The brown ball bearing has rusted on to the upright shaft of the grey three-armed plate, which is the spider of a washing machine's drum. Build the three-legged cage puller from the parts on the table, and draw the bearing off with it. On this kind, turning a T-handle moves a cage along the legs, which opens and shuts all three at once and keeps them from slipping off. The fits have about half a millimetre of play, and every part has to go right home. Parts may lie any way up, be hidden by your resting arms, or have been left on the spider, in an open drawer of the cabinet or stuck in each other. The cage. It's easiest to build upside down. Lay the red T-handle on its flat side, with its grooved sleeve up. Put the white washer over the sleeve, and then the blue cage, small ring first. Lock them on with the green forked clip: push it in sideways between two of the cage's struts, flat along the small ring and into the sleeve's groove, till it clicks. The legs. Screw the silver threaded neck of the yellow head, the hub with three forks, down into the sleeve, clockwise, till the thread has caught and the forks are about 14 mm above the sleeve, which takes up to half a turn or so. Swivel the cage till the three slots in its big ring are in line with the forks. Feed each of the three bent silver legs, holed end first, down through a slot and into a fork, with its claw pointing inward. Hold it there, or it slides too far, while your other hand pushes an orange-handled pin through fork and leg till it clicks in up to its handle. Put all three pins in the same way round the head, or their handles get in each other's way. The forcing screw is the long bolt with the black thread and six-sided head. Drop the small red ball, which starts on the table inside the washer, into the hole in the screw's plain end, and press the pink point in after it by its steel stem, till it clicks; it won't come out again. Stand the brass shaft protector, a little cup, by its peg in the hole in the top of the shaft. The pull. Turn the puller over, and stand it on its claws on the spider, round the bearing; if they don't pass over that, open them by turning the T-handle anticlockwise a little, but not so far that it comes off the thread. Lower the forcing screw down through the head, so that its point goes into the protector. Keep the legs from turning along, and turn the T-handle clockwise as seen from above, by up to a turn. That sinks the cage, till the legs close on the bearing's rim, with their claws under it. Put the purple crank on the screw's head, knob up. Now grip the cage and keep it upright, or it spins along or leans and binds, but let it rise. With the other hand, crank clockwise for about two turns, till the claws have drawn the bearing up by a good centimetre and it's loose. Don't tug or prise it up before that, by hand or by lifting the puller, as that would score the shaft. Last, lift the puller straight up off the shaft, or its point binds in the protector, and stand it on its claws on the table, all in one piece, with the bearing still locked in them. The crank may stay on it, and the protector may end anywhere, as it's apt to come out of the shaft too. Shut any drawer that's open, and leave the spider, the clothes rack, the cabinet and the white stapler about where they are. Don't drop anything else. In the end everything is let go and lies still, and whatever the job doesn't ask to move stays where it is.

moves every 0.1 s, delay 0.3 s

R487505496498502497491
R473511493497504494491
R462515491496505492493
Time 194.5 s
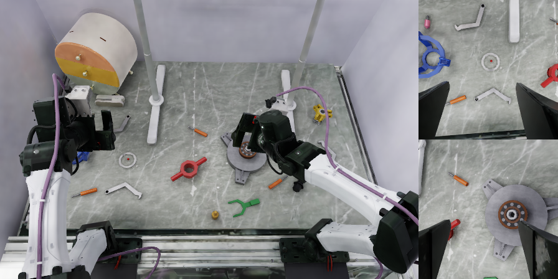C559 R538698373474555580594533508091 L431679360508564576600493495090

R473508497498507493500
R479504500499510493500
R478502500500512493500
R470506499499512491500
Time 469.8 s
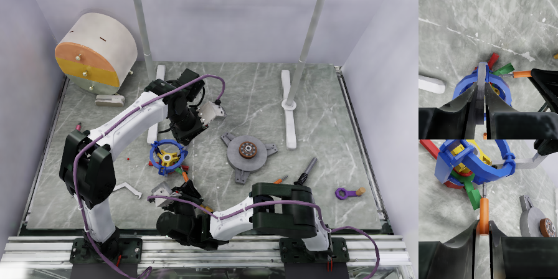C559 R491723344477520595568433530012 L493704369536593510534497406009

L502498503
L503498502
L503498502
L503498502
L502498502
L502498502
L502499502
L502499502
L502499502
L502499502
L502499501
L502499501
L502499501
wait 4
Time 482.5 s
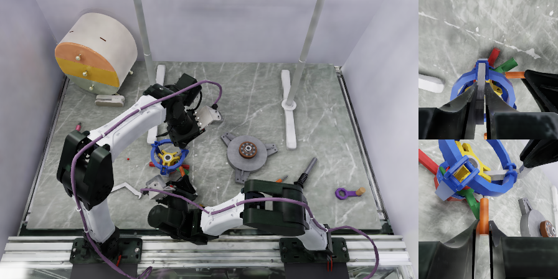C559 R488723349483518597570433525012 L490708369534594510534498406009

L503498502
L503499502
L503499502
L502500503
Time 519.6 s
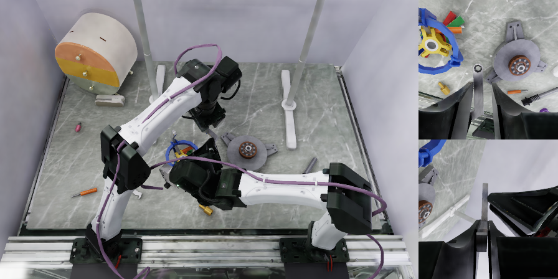C559 R509689361485542590464413534009 L508688374496594534582484554025

L500511495495501505500
L501510496496501504500
L501509497497500503500
L501509497497500503500
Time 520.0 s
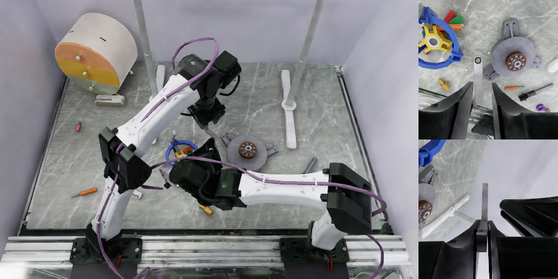C559 R509689361485542590464413534009 L507685373497594534582483555025

L501506497
L500503499
hold
L499498501
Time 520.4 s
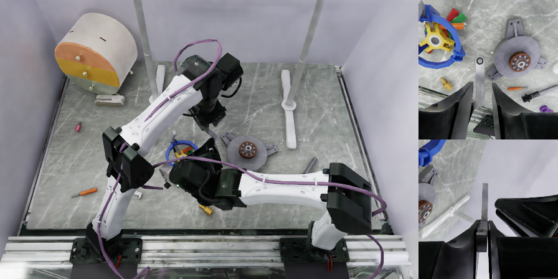C559 R509689361485542590464413534009 L508687373494595532583487555025

hold
hold
hold
hold
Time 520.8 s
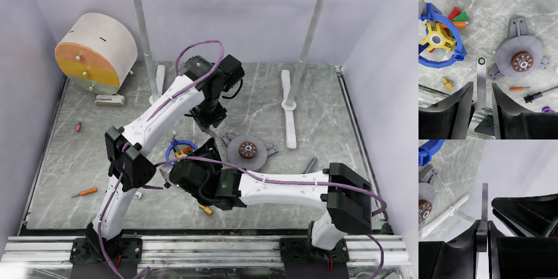C559 R509689361485541590464413534009 L508687372493595531583488555025

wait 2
R512499498497504506492
R523499496494508512491
R533498494491512517492
R540496492489514521492
R541497490488514523491
R540501489487514523491
R539506488486513522491
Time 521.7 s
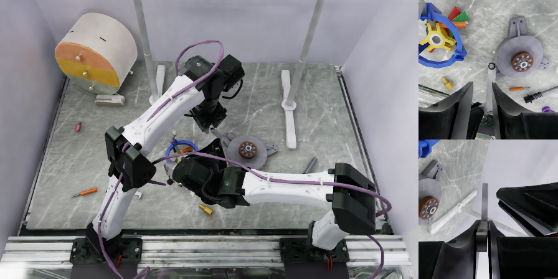C559 R514688361489543589475412540009 L508687372493595531583488555025

R539508487485513522491
R539509487485513522492
R538508486485513522492
R536508486485513522491
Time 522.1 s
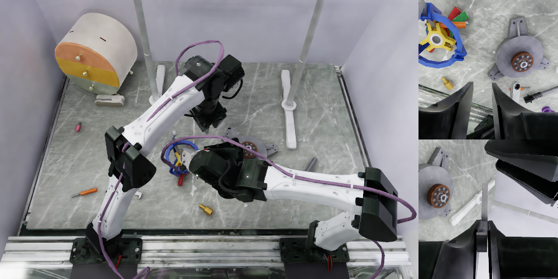C559 R526686359492548587501413548009 L508687372493595531583488555025

R535509485485512522491
R534510485485512522491
R534510484485512522492
R532509484485512522492
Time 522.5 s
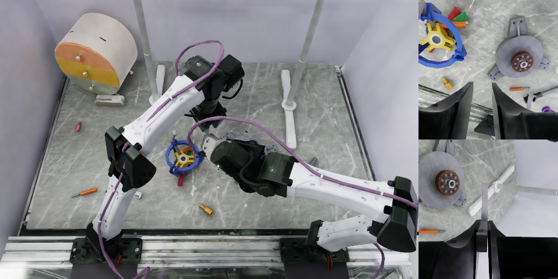C559 R538685358494555583526420554009 L508687372493595531583488555025

R531509484484511522491
R530510484484510523491
R529510483484510523492
R527510483484509523492
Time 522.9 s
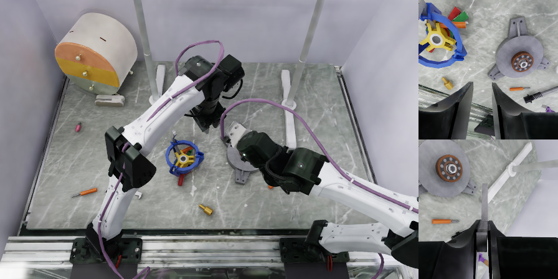C559 R551684356494561579551434555009 L508687372493595531583488555025

R524510483484508523492
R523510483485508523492 L507506495506507499512
R521509483485507524491 L514513490511513499512
R518508483485506524492 L521518486516519498508
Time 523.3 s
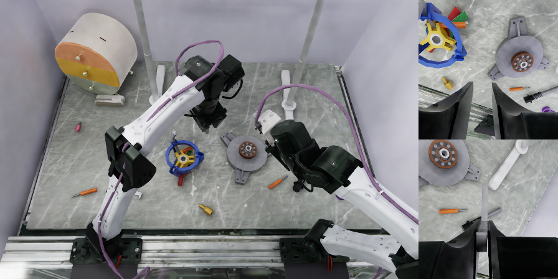C559 R564684354494567574572452550009 L508687372493595531583488555026

R516507483486505525492 L531513490521523495500
R514504484487503526492 L536513496523524494500
R512500486489502526492 L535515499524523494500
R500496490494496521492 L535516500524523495500
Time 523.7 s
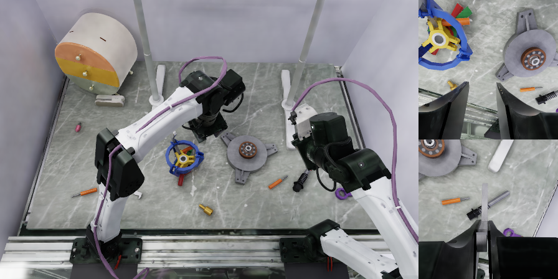C559 R578685350493574567590475537009 L509694365497593537589486543037

R486493495498491515492 L535515498524523495500
R477493498500487510492 L536512498524524495500
R479492500501489508492 L536511498524524494500
R483492501502491506492 L535511497524523494500
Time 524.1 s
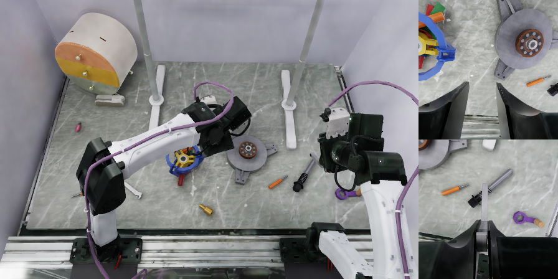C559 R587687347490578561596492526009 L515701361508586550595479522037

R485492501503492506492 L535510496524523494500
R487493501503493505492 L536509495525523494500
R490495501502495504492 L537507494525524494500
R493496501502497502492 L537506493525524493500
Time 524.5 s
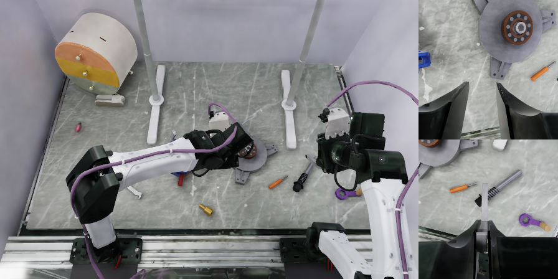C559 R584686347483578560595497531009 L522708356522576561597475495037

R497498500 L537505493524524493500
L537504492524523492500
L538504491524523492500
L538508489523524493500
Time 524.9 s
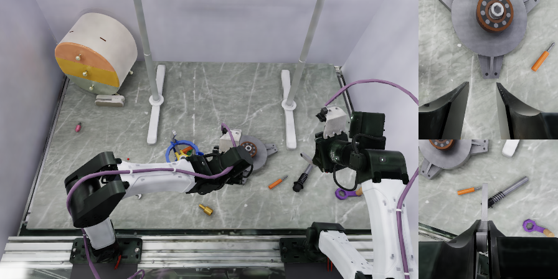C559 R581685347477577560593499536009 L529716352538565566592477469037

L538515487523524494500
L536518485522525495500
L536518482522526495500
L536513481521526494500
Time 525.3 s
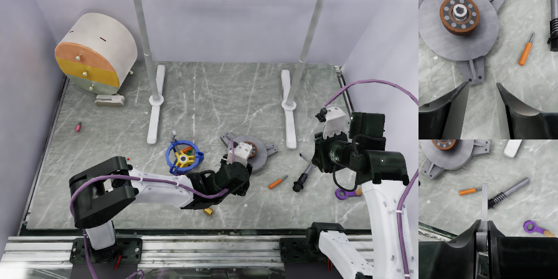C559 R581685347476576560593500537009 L537719348555550567582481446037

L534507483519524493500
L529504484517521493500
L522499488512515494500
L519499491509512495500
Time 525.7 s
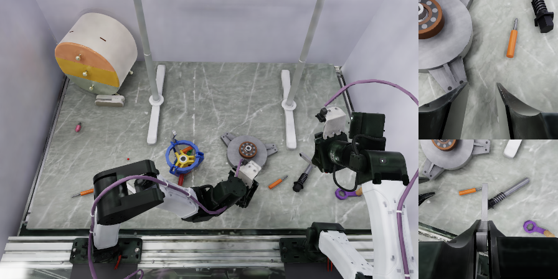C559 R581685347476576560593500537009 L544728344569539561569492428037

L517500494506509496500
L517504496505508497500
L517505497504507498500
L519502499504506497500
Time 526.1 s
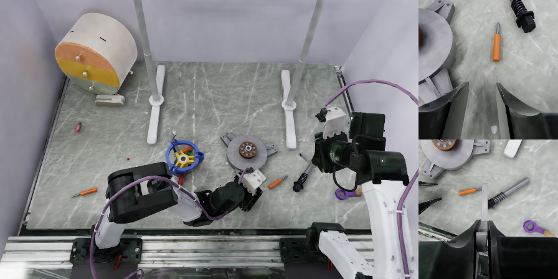C559 R581685347476576560593499537009 L549728342576531557560498420037

L519500500504506496500
L519500500504506496500
L515501499503505497500
L512500498502505497500
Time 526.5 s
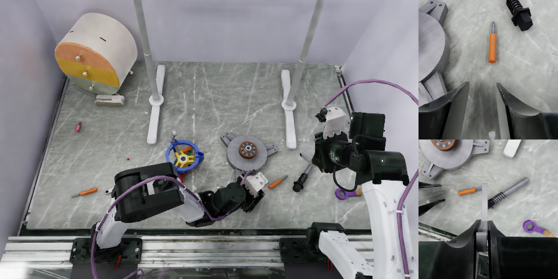C559 R581685347477576560593499537009 L551730342578530555558500418037

L510498498502504497500
L509499498502504497500
L509499498502504497500
L509499498502504497500
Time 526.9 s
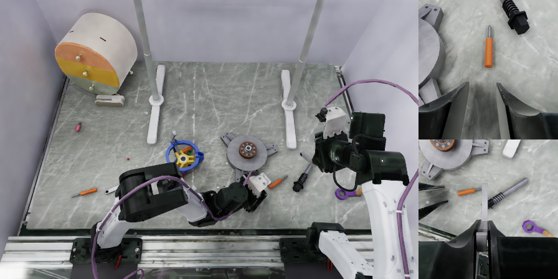C559 R581685347477576561593499537009 L553731342579529554556500417037

L508499498502503498500
L505499498501502498500
L503498499
L501498501
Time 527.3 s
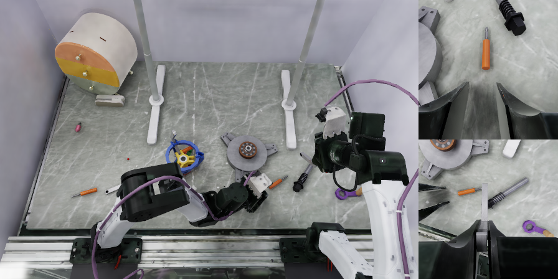C559 R581685347477576560593499537009 L554731342581528552555500416037

hold
hold
L499502500
hold
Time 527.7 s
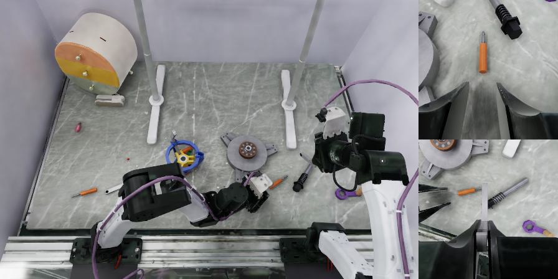C559 R581685347477576560593499537009 L555730342582526551553500415037

L499502500
hold
L506505504500499501500
L512507508500498501500
L514509510
L511509509
L507509508499498503500
L505509509499498503500
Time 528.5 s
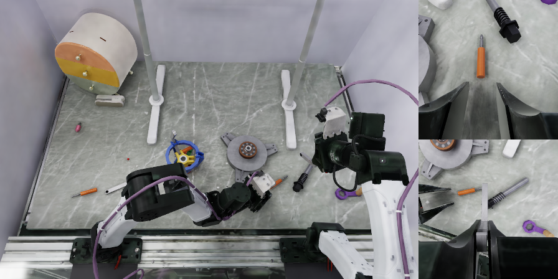C559 R581685347477576560593499537009 L559731343582525551553499415037

L504509509499498503500
L502510509499498503500
L501511508499498504500
L502510508499499504500
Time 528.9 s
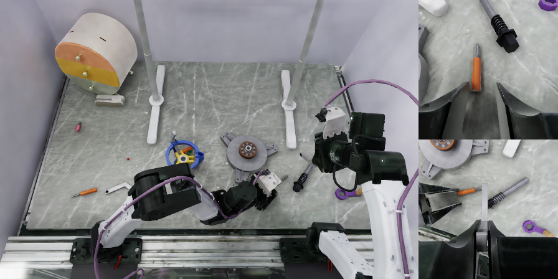C559 R581685347477576560593499537009 L563731344582523552553499415037

L501509507499499504500
L499508506499499503500
L496508504499499504500
L495508503499499504484
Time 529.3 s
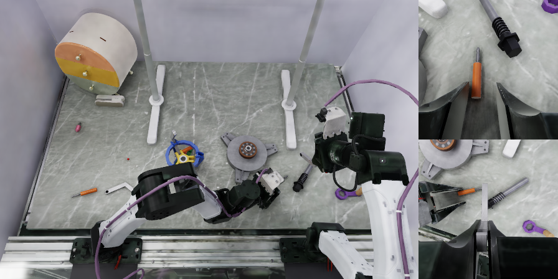C559 R581685347477576560593499537009 L565732346582524552554499416037

L495507502499499503484
L496506503499499503489
L496506502
L497505502
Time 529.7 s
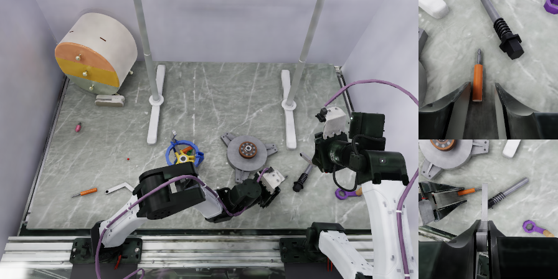C559 R581685347477576560593499537009 L565733347582524553554499416027

L498503501
hold
hold
L499501500500500501478
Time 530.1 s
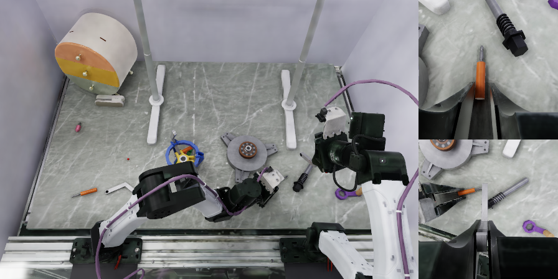C559 R581685347477576560593499537009 L565734347581526553555500416022

L499501500500500501478
L499502500500500501487
L499501499500500501489
L499501499500500501489
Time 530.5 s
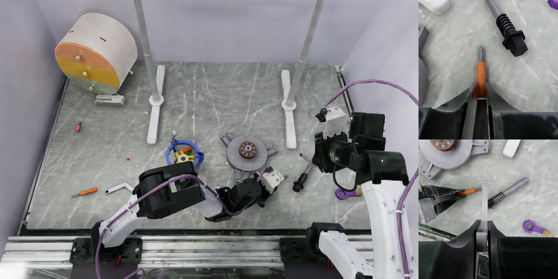C559 R581685347477576560593499537009 L565734347581526553555500416011

L499501499500500501489
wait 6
L500496500
L500490500
L500475500
L500461500
R485501503500493498491 L486461497500494496490
R470502506500487496491 L475462495500487491490
